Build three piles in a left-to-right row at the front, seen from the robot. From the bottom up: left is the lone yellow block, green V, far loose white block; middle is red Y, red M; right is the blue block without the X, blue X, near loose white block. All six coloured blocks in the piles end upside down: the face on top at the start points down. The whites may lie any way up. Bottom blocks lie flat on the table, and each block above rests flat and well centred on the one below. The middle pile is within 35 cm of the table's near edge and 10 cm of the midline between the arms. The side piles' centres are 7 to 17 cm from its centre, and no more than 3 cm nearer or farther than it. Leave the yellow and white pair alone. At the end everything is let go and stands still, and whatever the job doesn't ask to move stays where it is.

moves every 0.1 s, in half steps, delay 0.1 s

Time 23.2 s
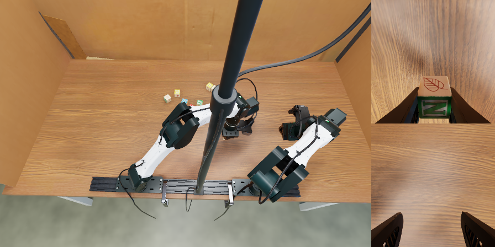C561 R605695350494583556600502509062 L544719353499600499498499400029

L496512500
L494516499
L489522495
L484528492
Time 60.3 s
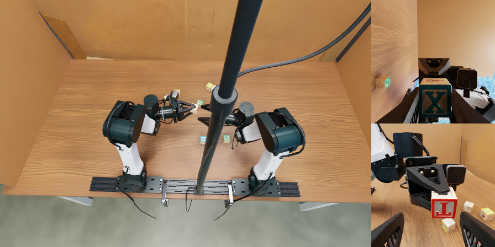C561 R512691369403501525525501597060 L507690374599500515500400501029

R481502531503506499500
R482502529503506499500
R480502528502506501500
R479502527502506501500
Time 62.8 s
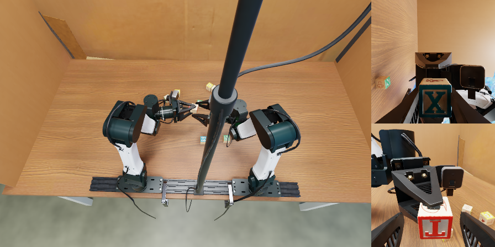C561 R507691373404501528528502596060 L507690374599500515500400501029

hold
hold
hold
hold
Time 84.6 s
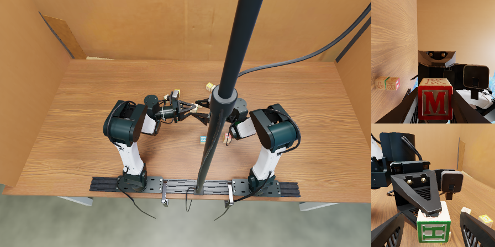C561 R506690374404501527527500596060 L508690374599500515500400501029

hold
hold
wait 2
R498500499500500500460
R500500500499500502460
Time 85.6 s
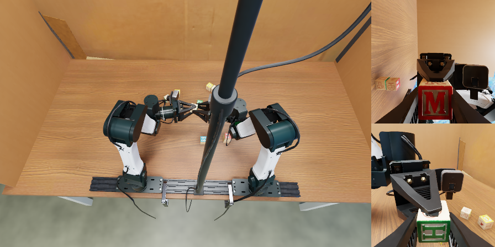C561 R506690374404500527527500596029 L507691374599500515500400501029

L500500500499500502538
L500500500499500502538
L502498501500500500529
hold
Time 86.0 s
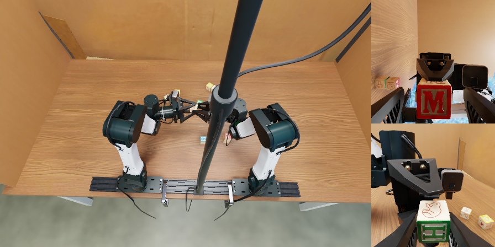C561 R506691374404501527527500596029 L507690374599500515500400502066

hold
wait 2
R517500496 L487504499
R530500493 L472504496
R528506494496500491490 L454506506500498504500
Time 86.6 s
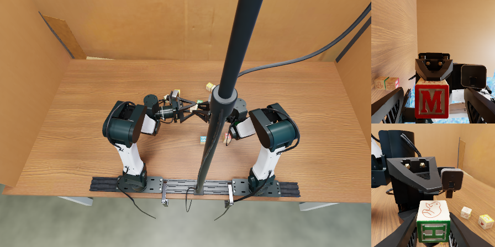C561 R507691375404501528528500596029 L506690374599500516500400501066

R523512493492500483490 L445508513500498507500
R510506492499498476490 L457502527507498511500
R503492499510498473490 L475496541514498516500
R495486508516498470490 L490488562523496519500
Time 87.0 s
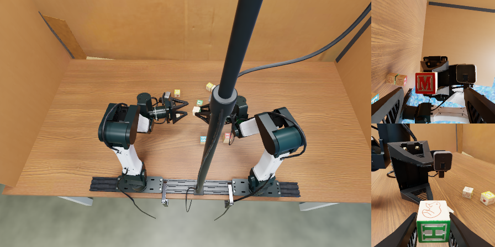C561 R509697374405517527530514594029 L498695377598507519505401513066

R492486514520498468490 L493484576533494523500
R486492510519496462490 L494492593533490530500
R486496508518496457490 L495500603531486538500
R488496504517494450490 L495514617530486550500
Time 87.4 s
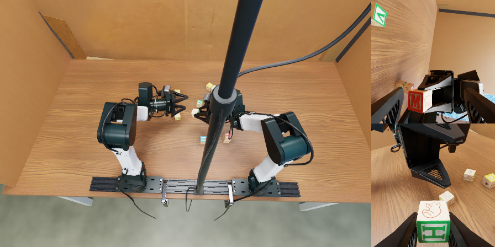C561 R508702373412542523532516593029 L498694388595521522519403512066

R489496503518492445490 L496530624527486559500
R498496496517488438490 L492540627527488571494
R504498490515484434490 L495544622526492580494
R513496482514480429490 L493546609523498585495
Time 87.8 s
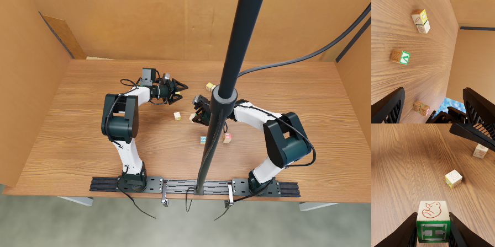C561 R507705369428567515531512594029 L496698404585545528543411514062

R518498478512478427490 L487548600522502586500
R527502472509474425490 L478546585518506589500
R536500468506472426490 L473542573515510589500
R543498468507470429490 L467536560511514589500
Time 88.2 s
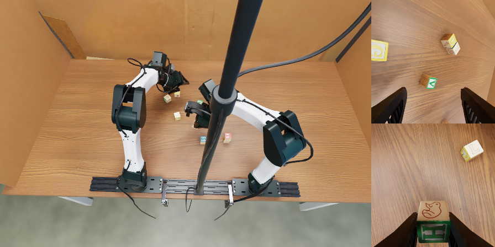C561 R511704359465594501519506598029 L494705417555579528580440511059

R545496469505468432490 L464532551509518588500
R536516480505474447490 L459534540505522586495
R526534493505478461490 L456538534504524585495
R519540500505486477490 L463550526503522568500
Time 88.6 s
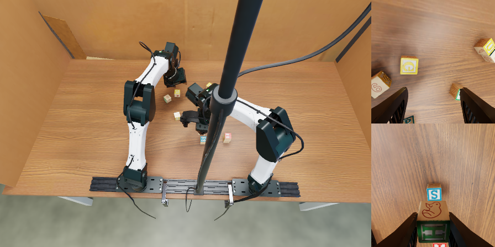C561 R516705353495600498507502600029 L490708422521595522597477503055

R512538500503492488490 L470560521503518552500
R512530496500494493490 L479558511500512533500
R510526492496494495490 L489548507501508522500
R509520489495496497490 L498534503500506514500
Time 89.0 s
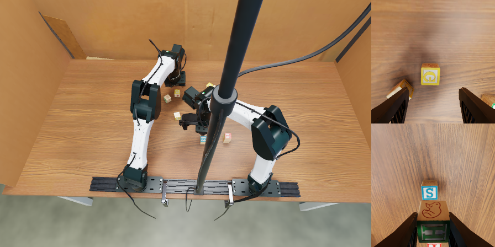C561 R517708354500600500505500600029 L486714425505597524600495497055

R508518491495496497490 L501534494495506511500
R508518491495496497490 L502534489494506510500
R506518490495496497490 L504534490493506507500
R506516490497496498490 L502534489493506507500
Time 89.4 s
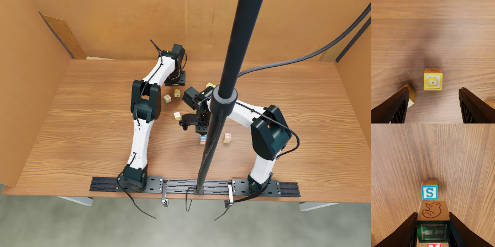C561 R517708354500600500505500600029 L485714426504597525600497497055

R506516490497496498490 L505534489493506507500
R506516490497496498490 L505534489493506507500
R506516490497496498490 L504532490493506507500
R506516490497496498490 L504532490493506507500
R507516488494496499490 L504530490493504507500
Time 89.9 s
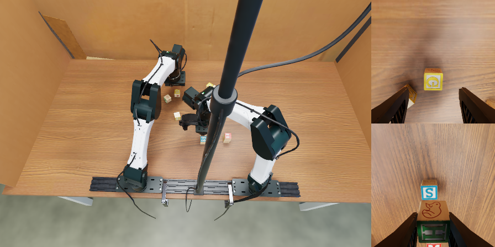C561 R517709354500600500505500600029 L485714425504597525600497497055

R505512492496496500490 L504532490493504507500
R503506495 L504530490493504507500
R503506495 L504530490493504507500
R502504497 L504530490493504507500
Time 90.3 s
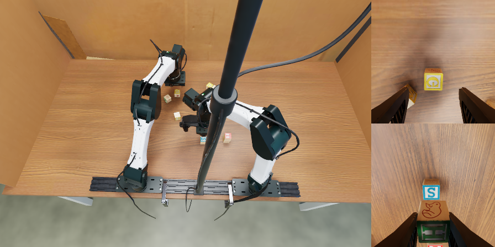C561 R517710353501600499504501600029 L485714426504597525600497497055

R500504496 L504530490493504507500
R500504496 L504530490494504506500
R500504496 L504526490494504506500
R500504496 L503516492495504504500
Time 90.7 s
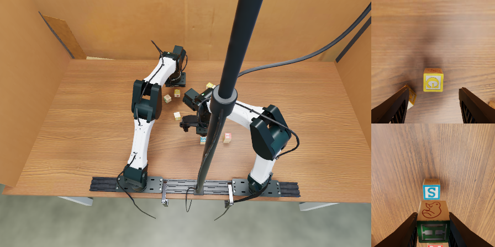C561 R517710353501600499504501600029 L486717425502597524600499496054

R500504496 L500512496
R500504496 L500512496
L502508497
L502506497
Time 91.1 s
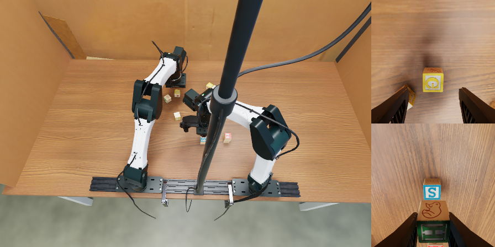C561 R518710353502600499503501600029 L486717425502597523600499495054

L502506497
L501506498
L501506498
R501508498500500500490 L501516498
R504518498 L498524499
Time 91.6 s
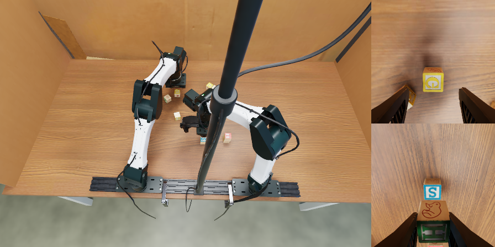C561 R518711353501600499503501600029 L486717425502597523600499495054

R504528498499500497490 L498538499
R502530497 L498546496
R502530497 L497548493
R503530495 L494542494
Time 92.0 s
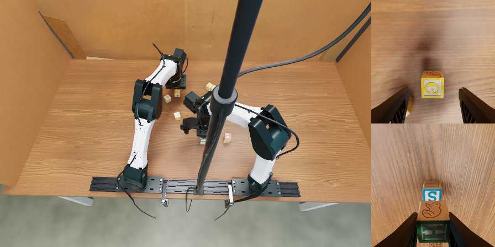C561 R518715353501600500503500600029 L486722425502597523600499495054

R502528497 L496534495
R501522498498498496490 L496528495
R502520497 L495526497
R501520498 L495528497
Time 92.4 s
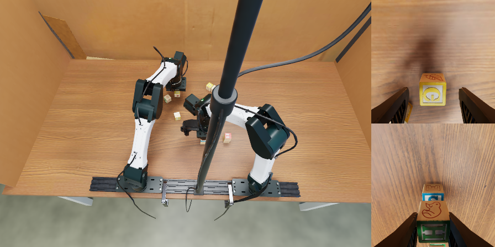C561 R518718353501600499502501600029 L486725425502597523600499495054

R501522498 L495532497
R501520498 L496528495
R502514497 L494524494
R502508497 L495516497
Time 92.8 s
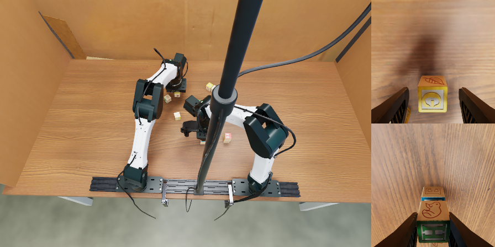C561 R518720353501600499502501600029 L486727425502597523600499495054

R501506498 L495514497
R501506498 L495514497
R501506498 L495514497
R501506498 L495514497
R499506497 L495514497
R500506500 L497512498
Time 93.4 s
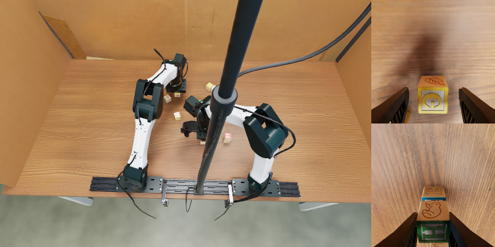C561 R518721352502600499502501600029 L486728425502597523600500494054

R500504500 L497508498
hold
hold
hold
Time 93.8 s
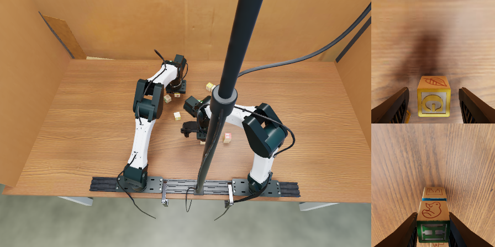C561 R518721352502600498502502600029 L486729424501598522600500494054

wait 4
R500502500
R500506500
R500506500500500500532 L500498500500498500460
R502506497499500497532 L500498500500498500460
R502502497499500497525 L500498500501498498467
L500498500501498498472
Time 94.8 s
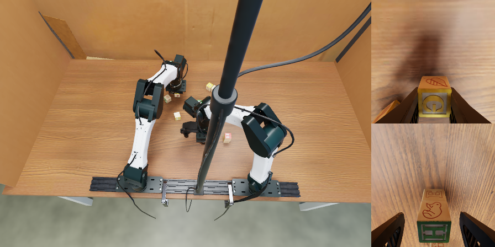C561 R518722352502600498501502600059 L485729424501598522600500494029

L500498500500498500472
L501498498500498500472
R503482499 L501484498
R503464499 L498468499503498499490
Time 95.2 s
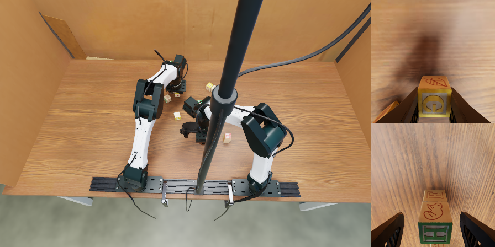C561 R518722352503600498501502600059 L486729424501597522600500494029

R500422504 L500422500510498499490
R488380516507502507500 L501378503515498498490
R470364540513510529500 L517340506525494478490
R458362556519518549500 L539314517536490457490
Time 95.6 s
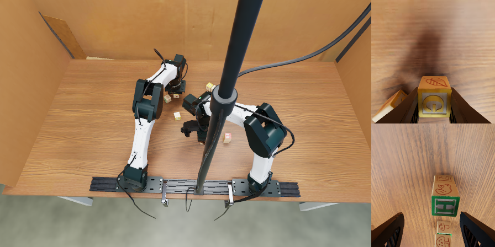C561 R519710351505600495501505600060 L484724422500598521600501494029

R458402563515526566500 L555340506532486433490
R461438563510528575500 L563390483519488420490
R465468556504524580500 L560444460502492414490
R476486539497520581500 L558464449492496410490
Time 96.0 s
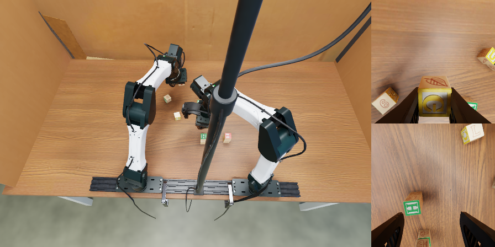C561 R513701365471595509515495599060 L493707424529587540595470497029

R485482531496516582500 L559454435488500405490
R489470526497512585500 L560434427489506404490
R497456520500506587500 L555420412488512403490
R504448512501502590500 L551416400486518404490
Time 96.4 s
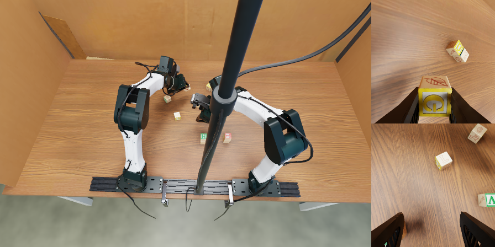C561 R513703375437575519527498596060 L500707416563567539573432498029

R514442497501496585500 L543418385482524408490
R518440486502490584500 L538420375478528414490
R522440472503486575500 L528424371477530424490
R524444461500484568500 L521430372476532433490
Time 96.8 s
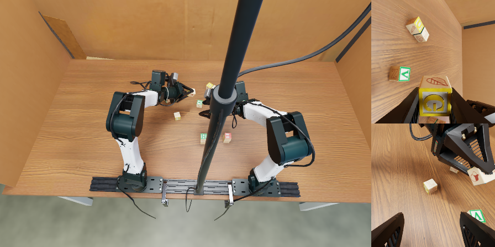C561 R517699380413542527529499596060 L505700400588535531539408494029

R523452455497482557500 L512438383478532444490
R522460453495482549500 L505448390476532452490
R520474453490482539500 L500458401476528464490
R518490457483484532500 L500464408474528470490
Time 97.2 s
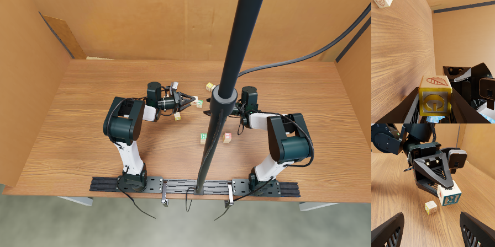C561 R520691377404514525524493597060 L507695385598511519513401493029

R513496464482486524500 L498470428479522477490
R510498469482488522500 L500476443480520483490
R504502474481490516500 L499488460480516490490
R498506480476492511500 L500496469483514494490
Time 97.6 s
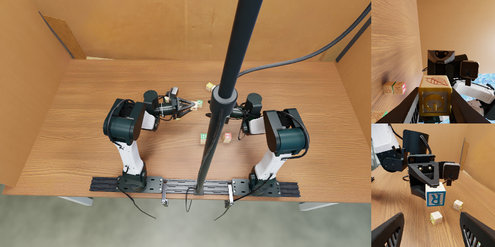C561 R521690373402502520519492598060 L506691376599501512502400495029

R489504488479494508500 L501498479486510496490
R482502496485496505500 L501498484489508498490
R483502497487498502500 L500498488491506499490
R491498499492498502500 L501496491496506500490
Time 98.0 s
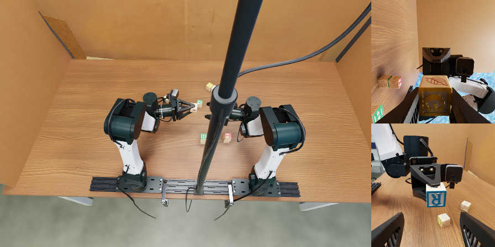C561 R519691371401501516516500599060 L506691375599500510500400500029

R500494504 L501494491496506500490
R501494506 L501494491498506499490
R501494506 L501494491498506499490
R501494506 L501494491498506499490
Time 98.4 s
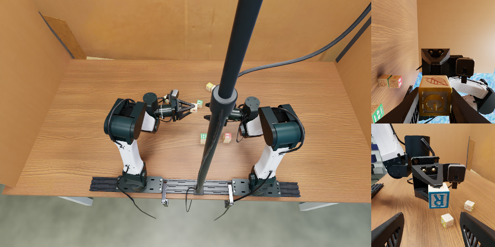C561 R519691371401501516516502599060 L506691375599500510500400500029

R501494506 L501494491498506499490
R501494506 L501494491498506499490
R501494506 L501494491498506499490
R501494506 L501494491498506499490
R501494506 L501494491498506499490
R501494506 L503494492
